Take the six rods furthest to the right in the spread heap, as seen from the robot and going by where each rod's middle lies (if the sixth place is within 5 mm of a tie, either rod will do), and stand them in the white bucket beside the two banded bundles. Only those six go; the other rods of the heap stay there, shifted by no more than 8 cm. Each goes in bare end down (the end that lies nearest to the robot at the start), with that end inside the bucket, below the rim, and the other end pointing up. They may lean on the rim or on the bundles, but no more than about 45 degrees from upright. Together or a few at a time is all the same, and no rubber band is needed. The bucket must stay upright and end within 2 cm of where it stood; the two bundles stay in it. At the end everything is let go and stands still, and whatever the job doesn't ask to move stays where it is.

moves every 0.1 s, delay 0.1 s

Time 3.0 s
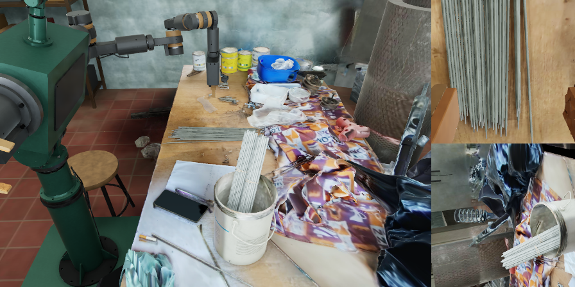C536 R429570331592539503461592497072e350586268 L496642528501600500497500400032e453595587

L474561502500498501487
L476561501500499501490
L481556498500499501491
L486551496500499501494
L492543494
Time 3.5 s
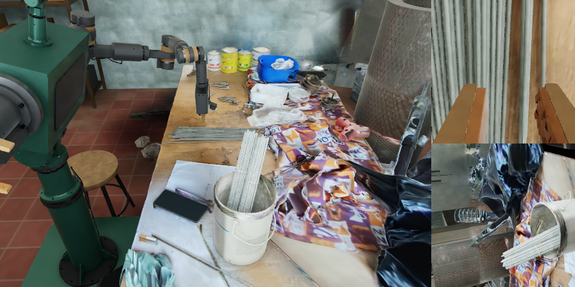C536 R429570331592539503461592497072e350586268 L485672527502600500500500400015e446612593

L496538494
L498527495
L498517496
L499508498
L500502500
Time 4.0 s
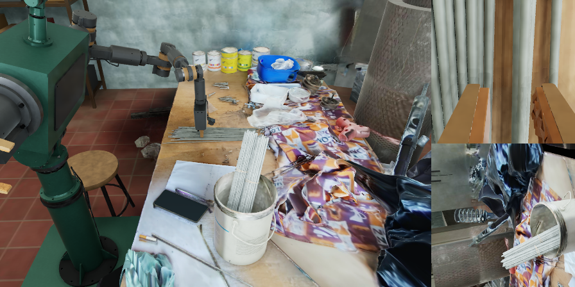C536 R429570331592539503461592497072e350586268 L484687525501600500501500400014e444620591

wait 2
L500501499
L500501498
L500501498
L500502498
L500502499
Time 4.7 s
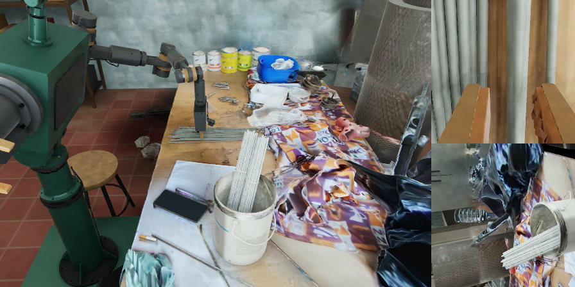C536 R429570331592539503461592497072e350586268 L484688524501600500500500400013e444620590

L500502499
L500502499
L500502499
L500502499
L500502499
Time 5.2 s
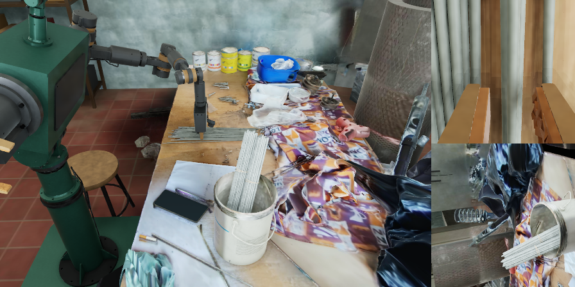C536 R429570331592539503461592497072e350586268 L484689524501600500500500400013e444621590

L500503500
L500503500
L500503500
L500502500
L500502500
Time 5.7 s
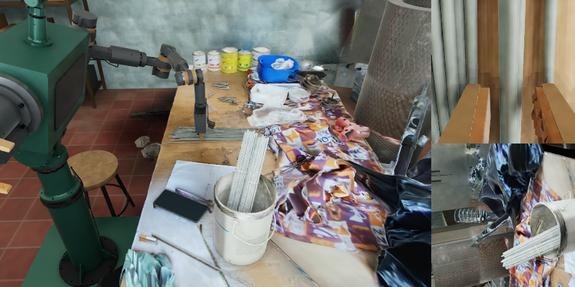C536 R429570331592539503461592497072e350586268 L484690524501600500501500400013e443621590

hold
L499502500
L500502500
L500502500
L500502500
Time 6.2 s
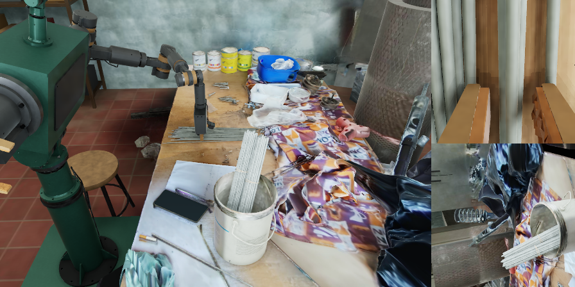C536 R429570331592539503461592497072e350586268 L484691524501600500501500400013e443622590

L500502500
L500502500
L500502500
L500502500
L500500500
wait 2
L500499500
L500498500
hold
L500499500500500500493
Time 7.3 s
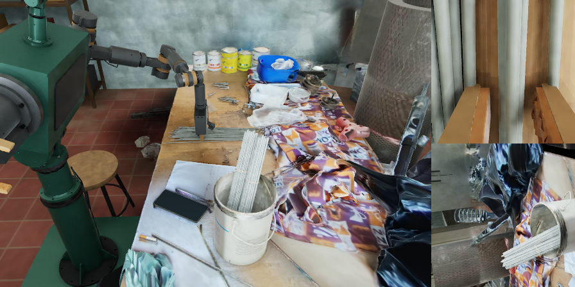C536 R429570331592539503461592497072e350586268 L484691524501600500501500400013e443622590

L500500500500500500493
hold
hold
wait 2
L497496500500500500506
L494493500
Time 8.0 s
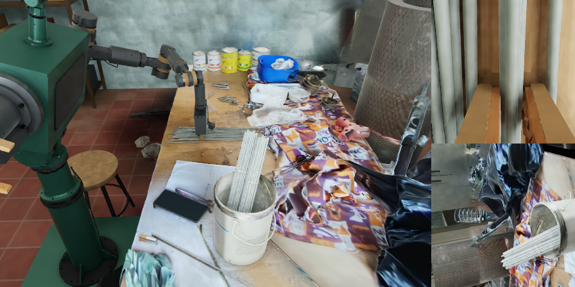C536 R429570331592539503461592497072e350586268 L484691523501600500501500400006e443622590

L486494500
L478494500
L478495494
L480496489500498500500
L489499482500496500500
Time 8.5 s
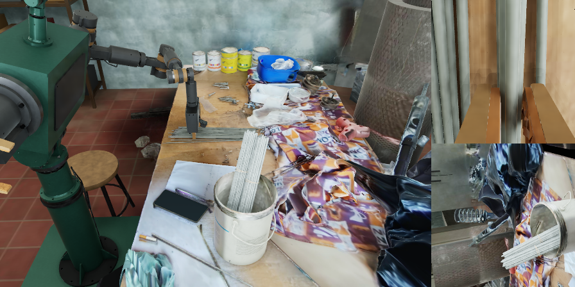C536 R429570331592539503461592497072e350586268 L475688522501600500502500400006e442623592

L498502477500496500500
L500505484
L499507491
L500505496
hold
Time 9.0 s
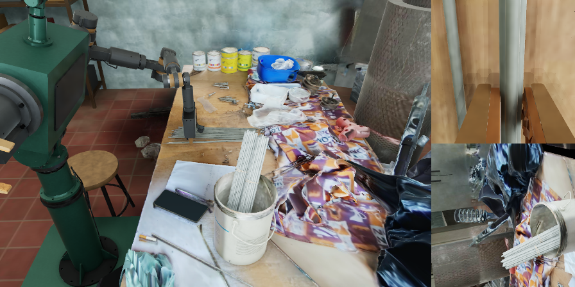C536 R429570331592539503461592497072e350586268 L473690514501600500506500400006e444625586

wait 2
L500501501
L500502500
L500503500
L499503500
hold
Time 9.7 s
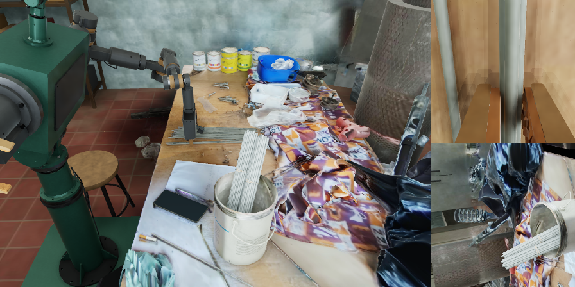C536 R429570331592539503461592497072e350586268 L473691514501600500506500400006e444625586

L500502500
L501502500
L500502500
L500502500
L500502500
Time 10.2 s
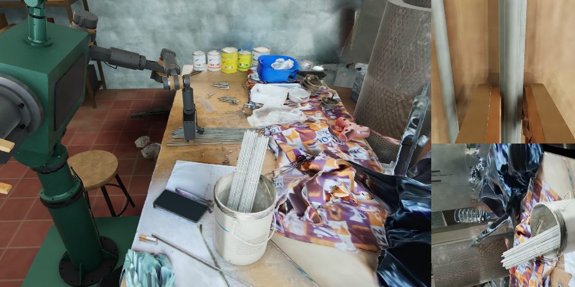C536 R429570331592539503461592497072e350586268 L473692514501600500506500400006e443625586

L500502500
L500502500
L500502501
L500502501
L500500500
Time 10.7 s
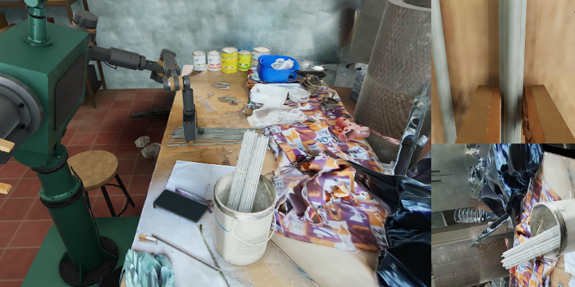C536 R429570331592539503461592497072e350586268 L473692514501600500506500400006e443626586

L500500500
L500500500
L500499501
L499498501
hold
L500500500500500500515
L500500500500500500515
L500500500500500500509
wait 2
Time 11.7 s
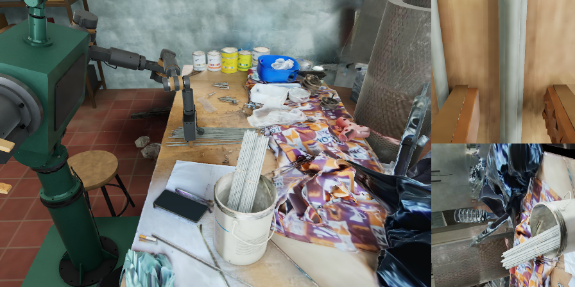C536 R429570331592539503461592497072e350586268 L473692514501600500506500400021e444625585

hold
L509497500
L518494501
L532495501
L541499500
L534501499
L524501497
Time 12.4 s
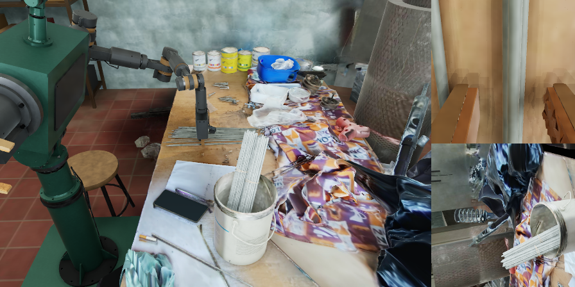C536 R429570331592539503461592497072e350586268 L487691515501600500506500400021e447622582

L512501496
L505501495
L502500493
L501500493
L500500495
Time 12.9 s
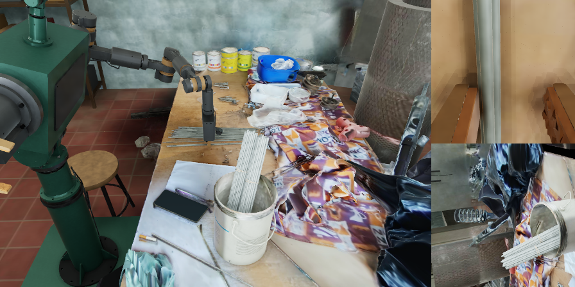C536 R429570331592539503461592497072e350586268 L492691512501600500506500400021e449621577

L500500497
L508496502
L517492504
L531491509
L542491513
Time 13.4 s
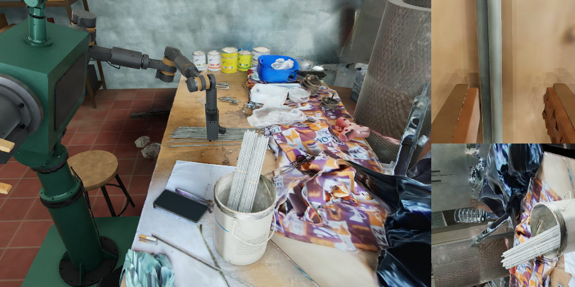C536 R429570331592539503461592497072e350586268 L497690513500600500506500400021e451619575

L541494512
L535498508
L521503502
L510506497
L503505497
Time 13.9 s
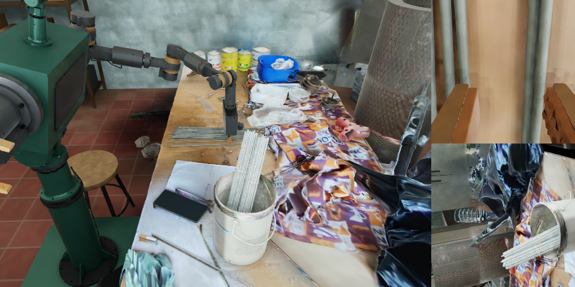C536 R429570331592539503461592497072e350586268 L514689517501600500507500400021e454614568

hold
hold
hold
L487499497
L473499494
L460502494
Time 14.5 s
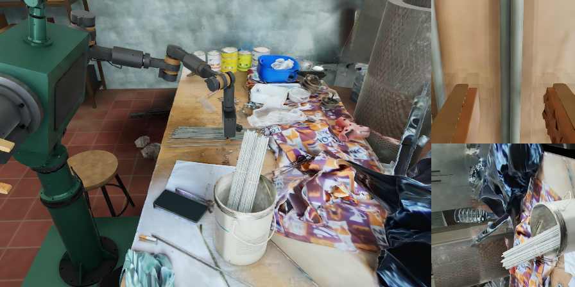C536 R429570331592539503461592497072e350586268 L510689515501600500506500400021e454615568

L452503494
L463505494
L477505495
L489503496
L497502496
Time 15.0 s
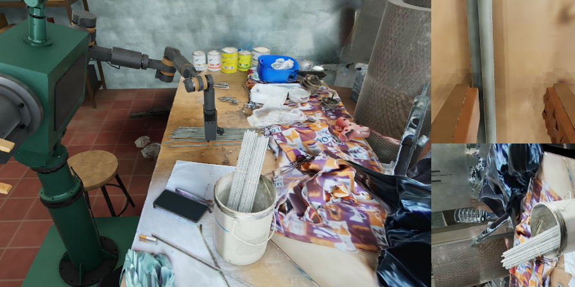C536 R429570331592539503461592497072e350586268 L493690512501600500505500400021e450620576

L500500495
L500500495
L500500496
L500500496
L500500498
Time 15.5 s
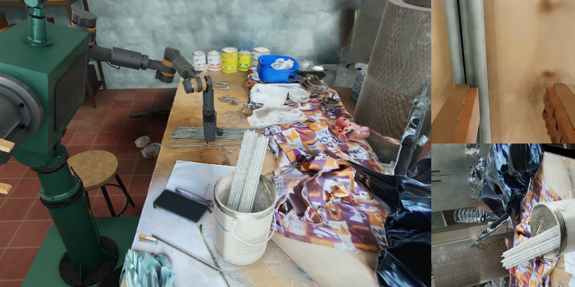C536 R429570331592539503461592497072e350586268 L493691510501600500506500400021e450620575

hold
hold
hold
hold
hold
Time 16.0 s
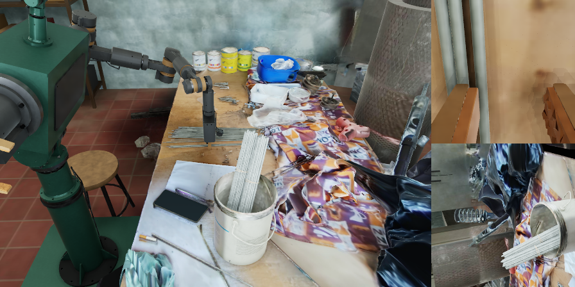C536 R429570331592539503461592497072e350586268 L492691510501600500505500400021e450620574

L507496502
L513492505
L529491510
L542493513
L541496510
L536500506
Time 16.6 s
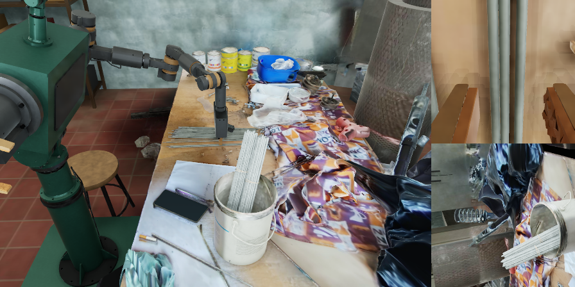C536 R429570331592539503461592497072e350586268 L506688514501600500506500400021e453616571

L522503501
L510505497
L503504497
hold
hold
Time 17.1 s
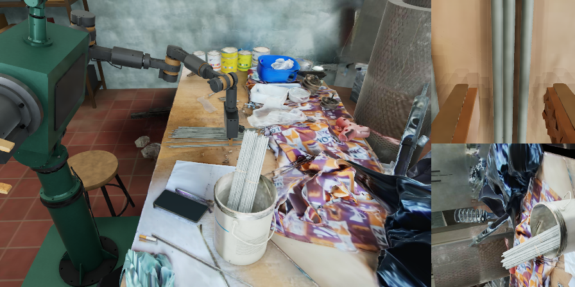C536 R429570331592539503461592497072e350586268 L514689515501600500507500400021e455614564

hold
L500502500
L500505500
L500506500
L500505500
L500504500
L500503500
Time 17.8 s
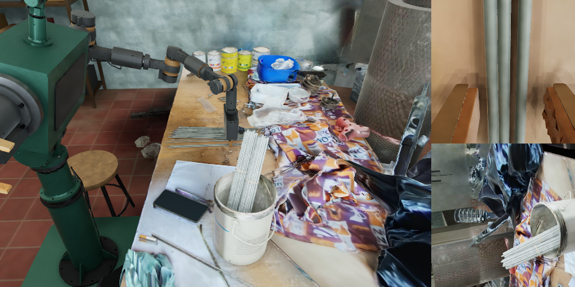C536 R429570331592539503461592497072e350586268 L514691514501600500507500400021e454615564

L500501500500499500494
L500500500500499500494
hold
hold
hold
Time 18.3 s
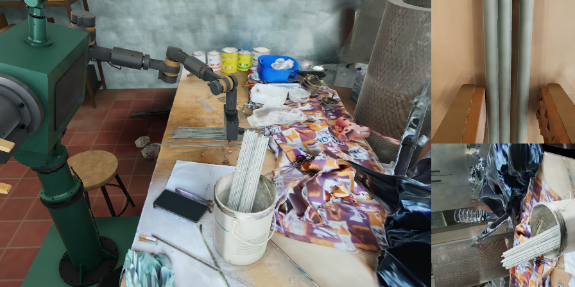C536 R429570331592539503461592497072e350586268 L514692515501600500507500400017e454615564

hold
L500500500500500500491
L500500500500500500491
hold
hold
hold
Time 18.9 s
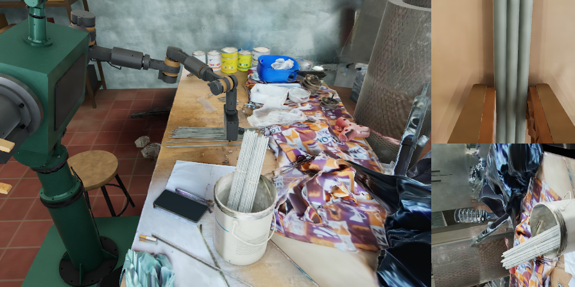C536 R429570331592539503461592497072e350586268 L514692515501600500507500400009e454615564

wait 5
L500495500
L500489500
L500477499
L500466497499501499500
L500457490498503496500
L500451485498505494500
L499449476497508490500
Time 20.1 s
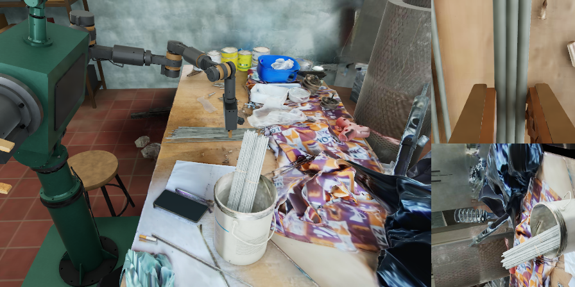C536 R429570331592539503461592497072e350586268 L513676511504600498503498400009e456609567

L497450470496510488500
L496449468495511487500
L497449468495510487500
L496449468496510487500
L495450467496511488500
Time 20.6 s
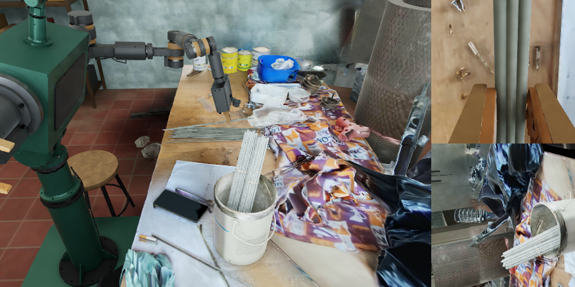C536 R429570331592539503461592497072e350586268 L511649496525596489484492402009e458599569

L496449466496511488500
L496449467496510487500
L495449467495511487500
L496449467495511487500
L496449467496510487500
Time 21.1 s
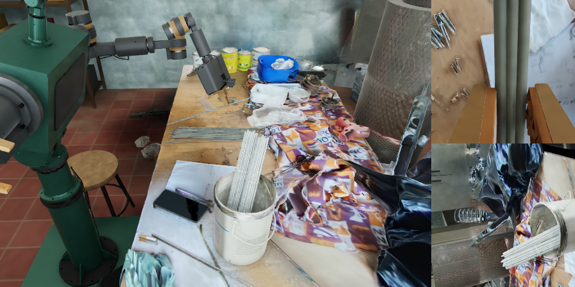C536 R429570331592539503461592497072e350586268 L509622478543587474464490407009e459589565

L495449467496510487500
L495448467496511487500
L495449467496511487500
L495451468496510488500
L495454470496509489500
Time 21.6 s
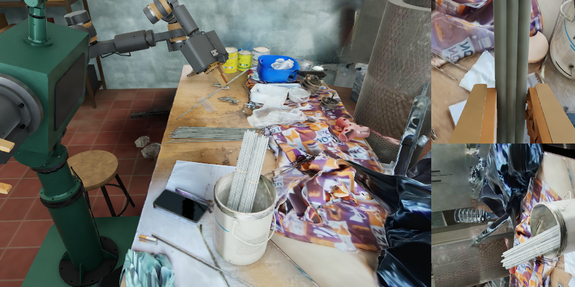C536 R429570331592539503461592497072e350586268 L507596460555572458445495417009e460578559

L496462476497507491500
L497473483498506493500
L498479486498505495500
L498485491499503496500
L499492495
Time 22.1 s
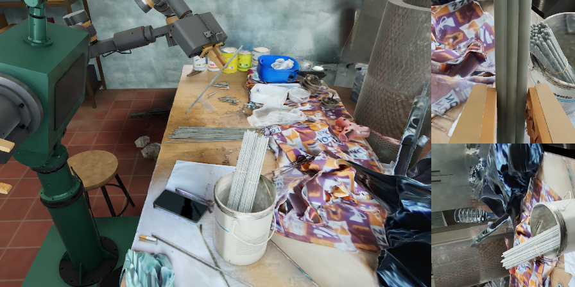C536 R429570331592539503461592497072e350586268 L505579450559562448435499424009e459572555

L500498499
hold
hold
L500497495499499499500
L500495490498499497500
L499490479495498493500
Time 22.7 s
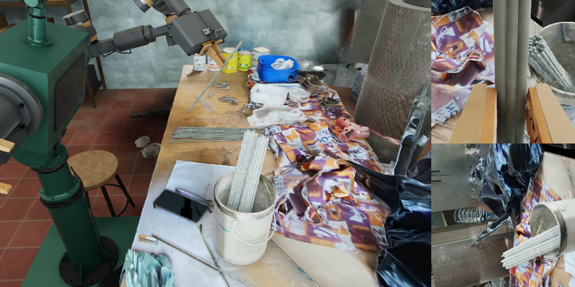C536 R429570331592539503461592497072e350586268 L505577448561559447434500424009e459571553

L499486470493497490500
L498482459491496487500
L498478451489495484500
L497477446489495483500
L496477446488496484500
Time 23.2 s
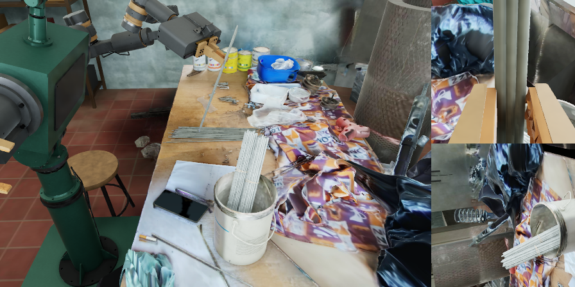C536 R429570331592539503461592497072e350586268 L505568430575537445440502420009e459571541

L496476445488495483500
L496478445488495483500
L496501452492496486500
L497526462495497491500
L498543477499498498500
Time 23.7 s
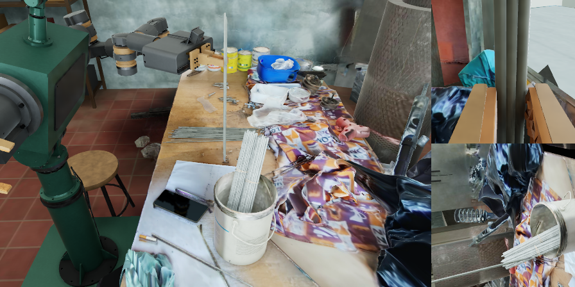C536 R429570331592539503461592497072e350586268 L504559401586498449449501414009e451576515

L499552491502500502500
L500553497502500503500
L501553498503500503500
L500549497503500502500
L500546497
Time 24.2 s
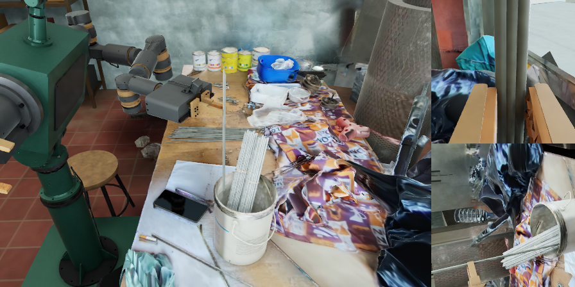C536 R429570331592539503461592497072e350586268 L504585396586501450450502414009e449589509

L500545497501500502500
L501544497
L501541498502500501500
L501541498
L501535499
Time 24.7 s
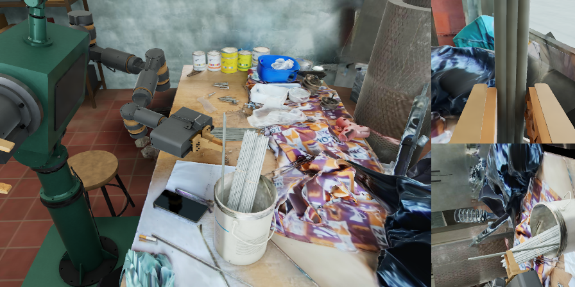C536 R429570331592539503461592497072e350586268 L504608394586504450450503414009e447600508

L501531499
L501524499
L500518500
L500509500
L500502500
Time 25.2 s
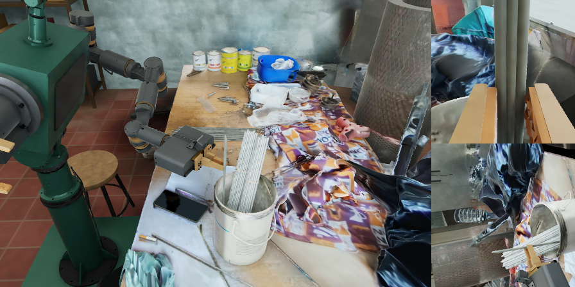C536 R429570331592539503461592497072e350586268 L505621394586505450450504414009e445607507

hold
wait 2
L500506501
L500512501
L500509500501500501520
L500503500501500501520
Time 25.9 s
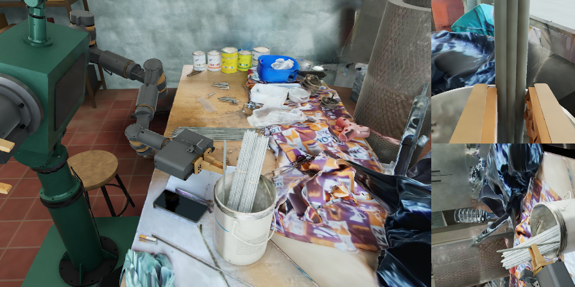C536 R429570331592539503461592497072e350586268 L505624394586505450450503414012e445608507

L500500500500500500512
hold
hold
hold
hold
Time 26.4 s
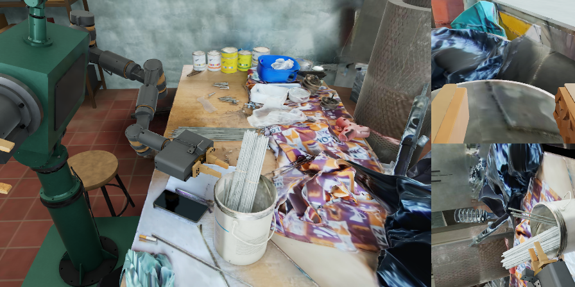C536 R429570331592539503461592497072e350586268 L505624394586506450450503414028e445608507

L499495501
L498489501
L495475502500500500506
L492465504500500501506
L485454509500499503505
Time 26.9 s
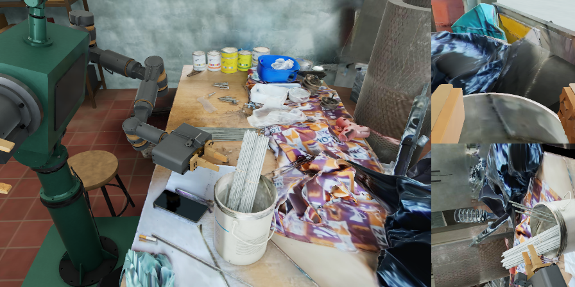C536 R429570331592539503461592497072e350586268 L503617395586506450450503414032e447604509

L478446513501499504500
L478452527501499509500
L481461541502497513500
L495484554503497515500
L506504561503497516500
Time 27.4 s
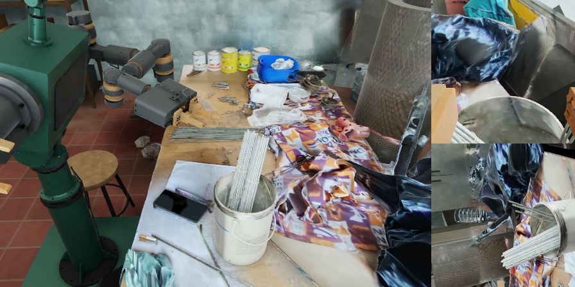C536 R429570331592539503461592497072e350586268 L493596410586523454453498412036e453593517

L511515564503496517494
L511518564503496518494
L512523561503496517467
L511528561503496518469
L511534559503496519478
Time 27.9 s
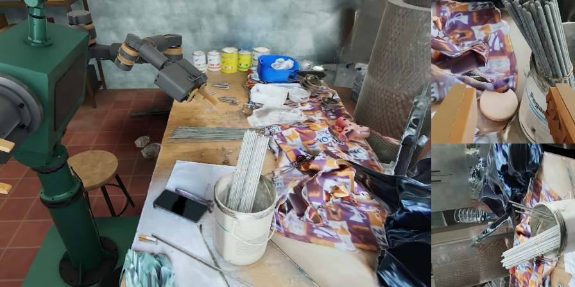C536 R429570331592539503461592497072e350586268 L499605443576552462461490408017e459595541

L511536556503495518489
L510538555504495518500
L509539555504496518500
L510538554503496517500
L510539556503495518500
